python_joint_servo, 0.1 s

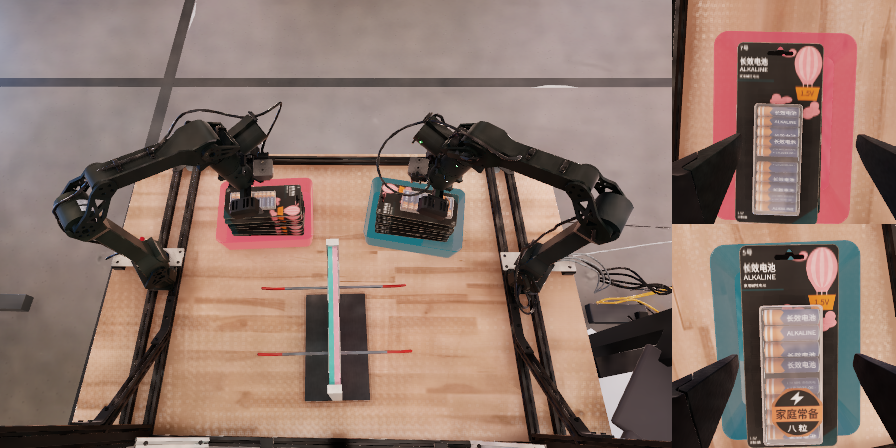R joints -36 87 73 -63 -6 -24, 173 -199 165, 6 27 -96, 98 -20 1, 80. L joints 37 87 74 -64 8 31, 167 198 170, 4 -29 -96, -100 -8 -1, 80. Camera -312 -7 1026, 42 2 -91, 1 -100 -1
right.servo_j([-0.626, 1.516, 1.281, -1.095, -0.102, -0.423])
right.gripper.move(0.080)
left.servo_j([0.647, 1.512, 1.294, -1.112, 0.133, 0.539])
left.gripper.move(0.080)

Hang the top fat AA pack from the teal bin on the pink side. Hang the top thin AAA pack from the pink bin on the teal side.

right.servo_j([-0.634, 1.558, 1.327, -1.132, -0.094, -0.432])
left.servo_j([0.651, 1.553, 1.335, -1.148, 0.125, 0.556])
